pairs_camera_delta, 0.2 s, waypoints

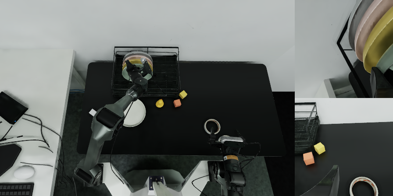R 356 153 860, 8 -72 69, 100 8 -3, 100. L -96 -176 1030, -32 -54 78, 38 68 63, 4. Camera 1094, 0 -34 -94

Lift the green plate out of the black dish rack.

L: position x=-1 y=-7 z=-42 rotation rx=+1.8 ry=+0.6 rz=-0.7 grip=-4
